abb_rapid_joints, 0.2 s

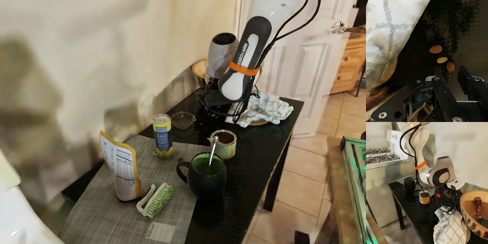R joints 3 35 -24 -126 -10 175 50, 570 -248 37, 20 -31 -93, 83 56 -1, 28. Camera 302 575 540, 37 -75 -55, -91 -41 -5
MoveAbsJ [3.1,35.1,-24.4,-125.6,-9.8,175.2,50.3], vmax, fine, tool0;
g_MoveTo 28.0;

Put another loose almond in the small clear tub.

MoveAbsJ [2.9,37.1,-24.4,-123.6,-9.8,176.4,50.3], vmax, fine, tool0;
g_MoveTo 27.8;
